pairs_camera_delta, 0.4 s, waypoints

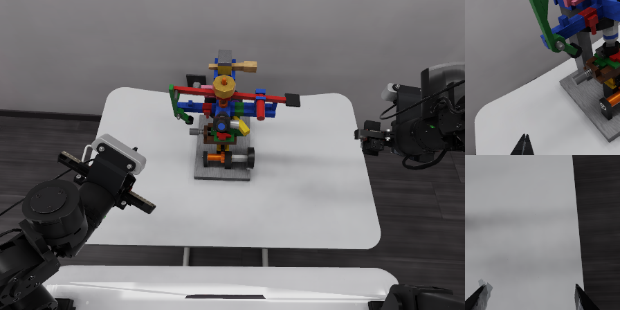R 294 -15 600, -6 11 99, 99 15 5, 59. L -182 -4 549, 30 -66 69, 83 54 15, 0. Camera 700, 3 -48 -88

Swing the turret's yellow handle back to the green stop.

R: position x=+0 y=+0 z=+0 rotation rx=+0.1 ry=+0.3 rz=+0.1 grip=+1 | L: position x=-52 y=+1 z=+12 rotation rx=-6.1 ry=-1.4 rz=-3.9 grip=+41
